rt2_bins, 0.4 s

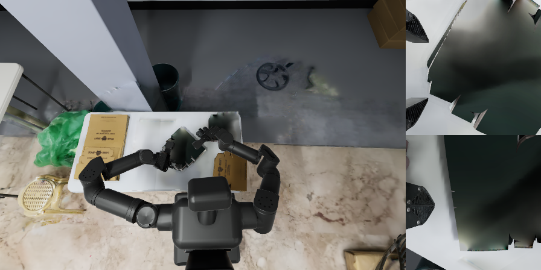R 505 51 95, 30 37 -88, 65 59 47, 0. L 280 209 85, 6 -17 -98, -27 -95 15, 82. Camera 64 12 1314, 33 0 -94, 0 -100 0

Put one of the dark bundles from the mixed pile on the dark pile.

0 131 133 128 127 128 129 255 130 130 128 129 127 130 61
